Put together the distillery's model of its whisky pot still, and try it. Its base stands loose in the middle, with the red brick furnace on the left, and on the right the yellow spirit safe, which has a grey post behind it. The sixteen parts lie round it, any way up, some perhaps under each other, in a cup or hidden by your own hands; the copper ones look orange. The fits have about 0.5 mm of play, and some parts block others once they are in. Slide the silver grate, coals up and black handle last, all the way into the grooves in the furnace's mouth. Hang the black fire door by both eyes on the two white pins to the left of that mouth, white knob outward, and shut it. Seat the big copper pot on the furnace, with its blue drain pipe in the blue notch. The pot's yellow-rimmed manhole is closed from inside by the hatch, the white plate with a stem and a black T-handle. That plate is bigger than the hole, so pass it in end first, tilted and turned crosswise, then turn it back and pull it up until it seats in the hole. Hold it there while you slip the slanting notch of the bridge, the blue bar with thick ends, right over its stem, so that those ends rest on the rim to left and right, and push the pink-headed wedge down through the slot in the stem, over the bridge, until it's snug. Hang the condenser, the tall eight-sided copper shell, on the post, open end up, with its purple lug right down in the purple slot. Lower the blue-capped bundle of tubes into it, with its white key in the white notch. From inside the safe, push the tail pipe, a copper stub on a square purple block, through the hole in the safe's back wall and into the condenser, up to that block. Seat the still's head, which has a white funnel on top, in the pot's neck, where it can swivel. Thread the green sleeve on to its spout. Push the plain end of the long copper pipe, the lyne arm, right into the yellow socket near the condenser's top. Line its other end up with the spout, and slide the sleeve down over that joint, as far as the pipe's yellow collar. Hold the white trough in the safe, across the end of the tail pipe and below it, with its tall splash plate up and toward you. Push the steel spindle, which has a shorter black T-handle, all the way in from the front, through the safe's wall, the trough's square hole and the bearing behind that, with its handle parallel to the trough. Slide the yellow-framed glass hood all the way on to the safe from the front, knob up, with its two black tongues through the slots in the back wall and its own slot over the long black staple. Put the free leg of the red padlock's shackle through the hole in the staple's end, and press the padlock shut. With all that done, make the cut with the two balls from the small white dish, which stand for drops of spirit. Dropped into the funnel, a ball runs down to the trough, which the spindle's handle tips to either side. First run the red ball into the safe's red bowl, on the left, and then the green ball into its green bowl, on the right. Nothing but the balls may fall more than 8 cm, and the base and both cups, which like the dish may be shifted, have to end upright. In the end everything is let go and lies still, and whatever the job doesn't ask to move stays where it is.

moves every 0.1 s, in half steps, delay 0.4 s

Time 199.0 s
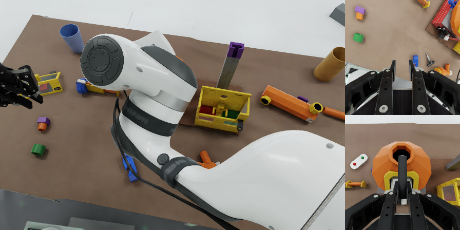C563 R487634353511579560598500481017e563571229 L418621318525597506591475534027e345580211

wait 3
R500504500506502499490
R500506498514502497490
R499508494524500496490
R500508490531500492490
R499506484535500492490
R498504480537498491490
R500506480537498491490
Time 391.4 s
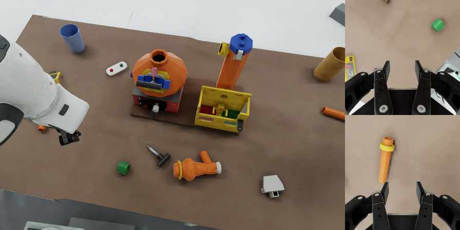C563 R666662332481598508482505402052e613567231 L435639311495599516538516409050e367570204

R505538538499522506500 L463446511489484475500
R498532533501518506500 L469456508488486478500
R493528528501516504500 L474462505489488482500
R490522524503514504500 L480466502491492483500
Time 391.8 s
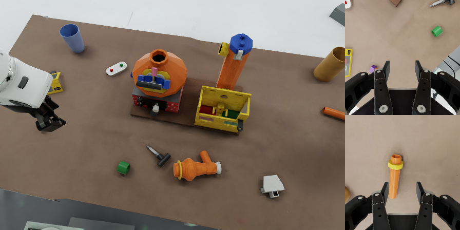C563 R674670338481598507471502404052e617573240 L428630315508599513552507415050e364572201

R488518525503514504500 L484470501492494487500
R486510523503512504500 L491476497494498489500
R484510521503510504500 L491480497494498491500
R484510521503510504500 L490480500494498491500
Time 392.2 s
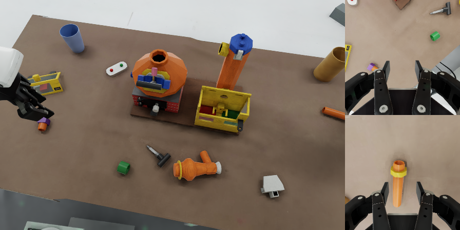C563 R676676339481598506466500406052e619576244 L422625317516598510559499419050e364573201

R482514522505510503500 L488480500492496489500
R480516522505510503500 L486480501492496489500
R480514522503508504500 L490482500492498491500
R479508518503508504500 L494484499495500493500
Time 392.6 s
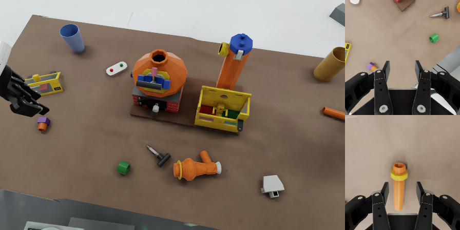C563 R676679340481598506464499407052e619577245 L420624318520598510562495421050e363573201

R479504518503508504500 L499484496495502495500
R481500518505508503500 L501484496495502495500
R481498518505508503500 L501484496495502495500
R481498518505508503500 L501484496495502495500
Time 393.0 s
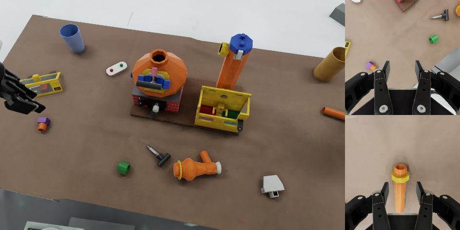C563 R676681340481598507463499407052e620578246 L418623319522597509564492423050e363573201

R482500513502506502500 L500488498
R489502506 L500492500
R494502501
R501502496 L503502504
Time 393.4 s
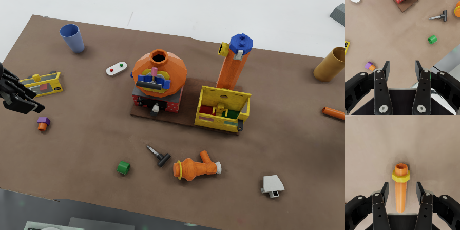C563 R675681341480598508462500407052e619578246 L418622318524597508564491424050e363573200

R503500495 L501504504
R503498495 L501504504
L501502504
L501502504
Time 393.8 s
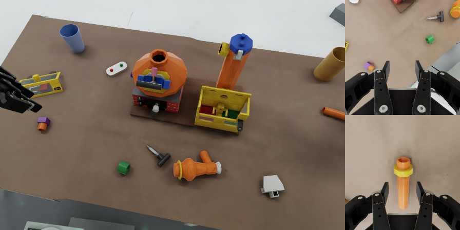C563 R673681343480598509460500408052e619578246 L418621318526596507563489423050e363573200

hold
hold
hold
hold
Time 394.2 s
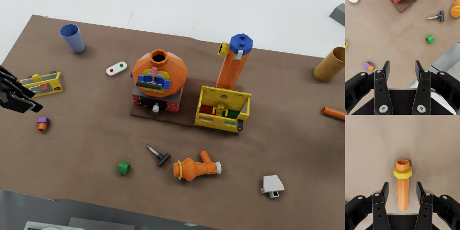C563 R674681343480598509460500409052e619578246 L418621318525597506563489423050e364573201

hold
R498504498
R498510498
R494520501
R494528503
R493536505
R493540507
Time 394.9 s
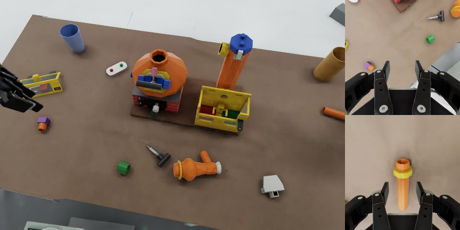C563 R674681343480598509460500408052e619578246 L418621318525597506563489423050e364573201

R495536507
R497534509
R497530509
R498528511
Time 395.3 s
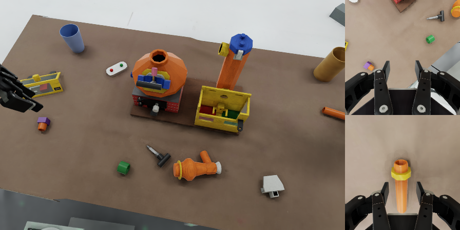C563 R673684342480598509459500409052e618578247 L418621318525597506563489423050e364573201

R498526511
R498526511
R496526511
R497524509
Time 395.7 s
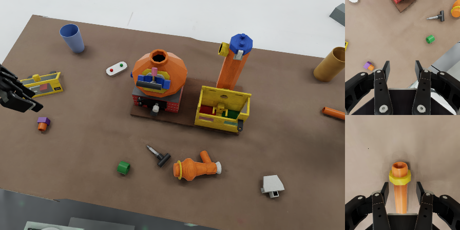C563 R672688342480598508459500409052e618579248 L418621318525597506563489423050e364573201

R497518509
R497514509
R497510509
R498508511
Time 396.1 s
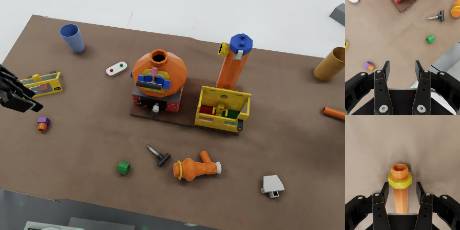C563 R672690343481598508459499409052e618580248 L418621318525597506563489423050e364573201

R499508508
R503508506
R505504503
R505500503
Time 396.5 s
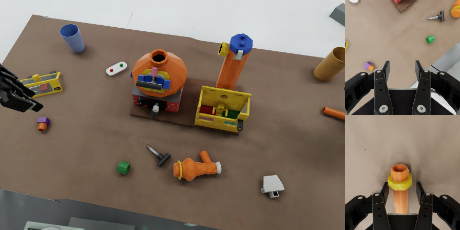C563 R671692343481598508459500409052e618580249 L418621319525597506563489423050e364573201

R505498503
R505496503
R505496503
R503496504
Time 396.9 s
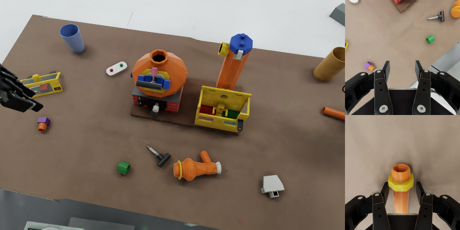C563 R671693343480598508460500408052e618580249 L418621319525597506563489423050e364573201

hold
hold
hold
hold
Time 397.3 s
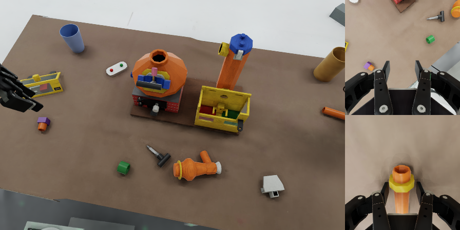C563 R671693343480598509460500408052e619581249 L418621319525597506563489423050e364573201

R498502498498500502460
R498500498500500502460
R500500498500500502460
R500498498500500500463
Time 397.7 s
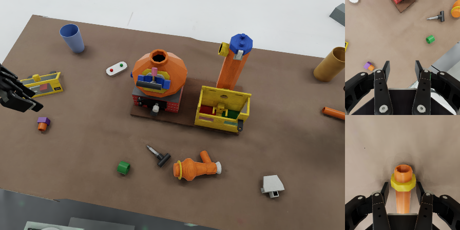C563 R671692344480598509460501408052e619581249 L418621319525597506563489423050e364573201

R500498498500500500473
R498498498500500500473
R498498498500500500473
hold
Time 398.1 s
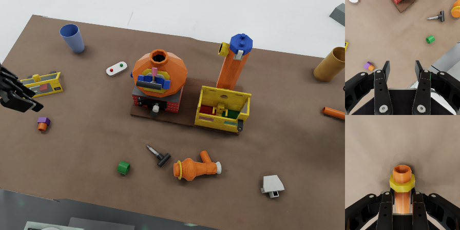C563 R671693344480598509460500408027e619581249 L418621319525597506563489423050e364573201

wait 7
R498482498
R498468498502498500490
R496436499506490497490
R496408499511484494490
R489380498516474489490
R484364493521468484490
R477356488523462480490
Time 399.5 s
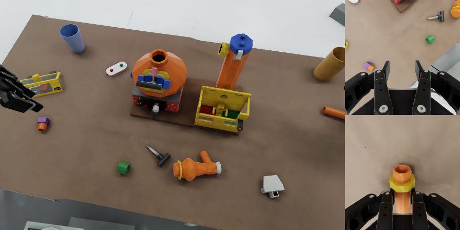C563 R671691344480597510461501408027e619580249 L418621318525597507563489423050e364573201

R470356481522460476490
R467358477522458474490
R467360477523458471490
R468364479523458469490
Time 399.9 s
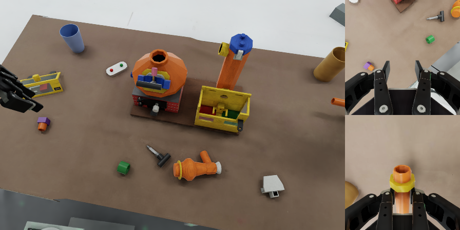C563 R671674347481597518473512405027e616575243 L418621318525597507563489423050e364573201

R470366481523460467490
R470368483524460463490
R469368485524460463490
R463370488521462462490
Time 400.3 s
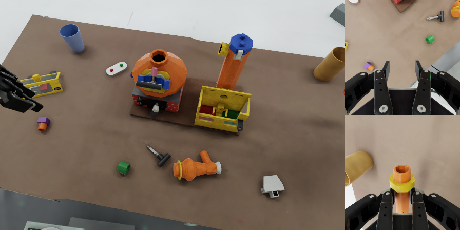C563 R666651348486595528495527404027e611566231 L418621318525597507563489423050e364573201

R457372489521462462490
R446378496521462460490
R436384497521464460490
R425394499521464458490
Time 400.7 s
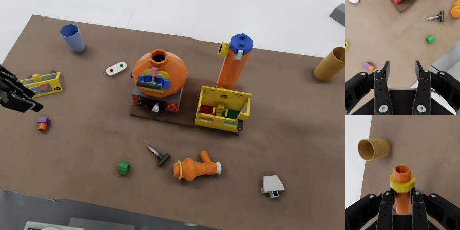C563 R661628348492592538520539410027e607561220 L418621318525597507563489423050e364573201

R415400501521464458490
R403410503520466456490
R395420505520466454490
R401438506517470458490
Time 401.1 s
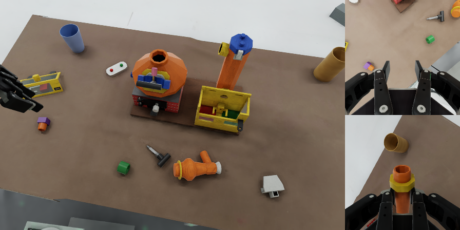C563 R652608349498588547544543421027e603558210 L418621318525597507563489423050e364573201

R409454504515474461490
R421462502514478463490
R423470504514480465490
R421472504514480465490
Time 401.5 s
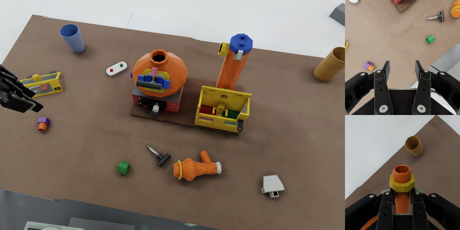C563 R636593352505583556566540436027e599557203 L418621318525597507563489423050e364573201

R418474505514480465490
R445482500509486474490
R443484500509486474490
R440484503511486472490
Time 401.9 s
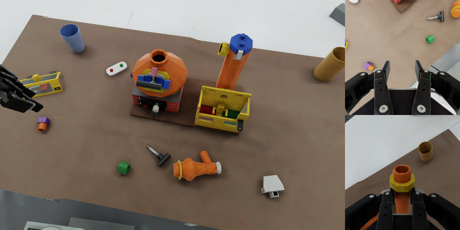C563 R622586354510578562579532447027e596557198 L418621318525597507563489423050e364573201

R426484507514484467490
R442488503512488475490
R437490501512490475490
R435490502513490473490
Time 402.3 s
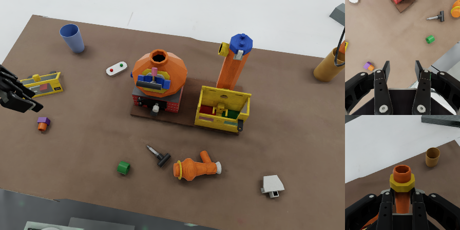C563 R611583356513575565587523456027e594557197 L418621318525597507563489423050e364573201

R422488506515488469490
R437492501512492477490
R433494502512492477490
R432492506512490475490
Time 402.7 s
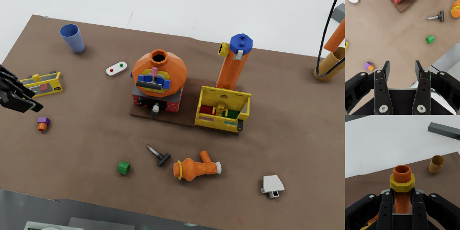C563 R600582358516571569593513465027e593557196 L418621318525597507563489423050e364573201

R421492510515488471490
R439494509512492477490
R435498514512490477490
R433498520511490474490
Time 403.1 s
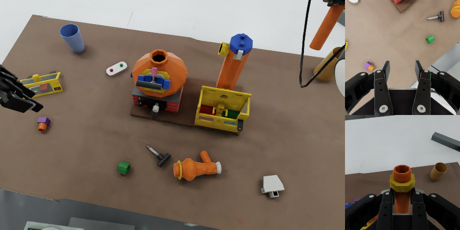C563 R589581359520566572596502472027e591557196 L418621318525597507563489423050e364573201

R419500525513488471490
R435500524513492479490
R432498527510490478490
R430492531511490474490
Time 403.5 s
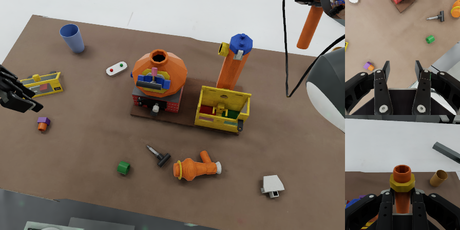C563 R578580359524561575597490478027e589557196 L418621318525597507563489423050e364573201

R419490535513490469490
R437490532511494480490
R431492533511494480490
R429490533510492476490
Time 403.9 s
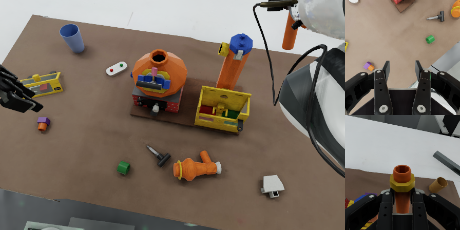C563 R567582360526556578596478483027e588557198 L418621318525597507563489423050e364573201

R415492536511490470490
R430494531510492478490
R425496532510492478490
R421496533510492476490
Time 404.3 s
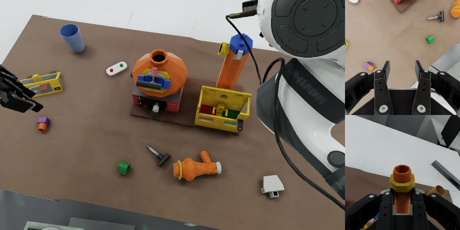C563 R557582362529551581593466488027e587558202 L418621318525597507563489423050e364573201

R406498533509492472490
R422498530509494480490
R416502531509494480490
R415502536510492478490
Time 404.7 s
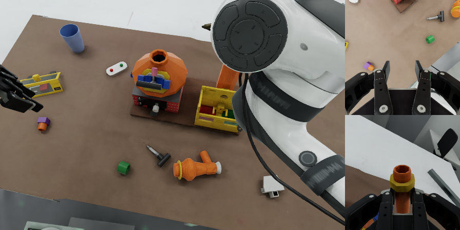C563 R547583364532545583588453491027e585558208 L418621318525597507563489423050e364573201

R403506536511490472490
R420504531509492480490
R418510531508492478490
R417512533509492474490
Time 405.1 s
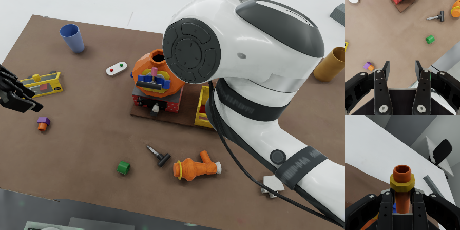C563 R536584366536540585581441494027e584560215 L418621318525597507563489423050e364573201

R406516533508492468490
R398530533508492464490e462550592
R396540533506492464490e456556591
R405544536506492466490
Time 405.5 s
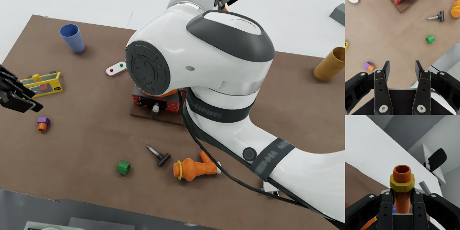C563 R526587368538534586573432495027e582563224 L418621318525597507563489423050e364573201

R415552536504492467490
R421558533506492464490
R432550527506494468490
R441554523506494468490
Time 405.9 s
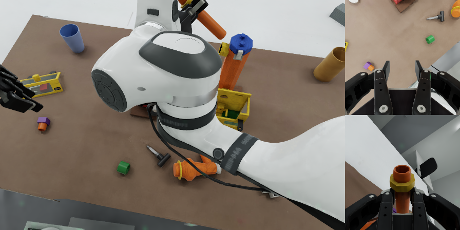C563 R514593369541526588559420496027e577568233 L418621318525597507563489423050e364573201

R449556521508494466490
R460536517508494474490
R478532514508496474490
R494526509509496472490
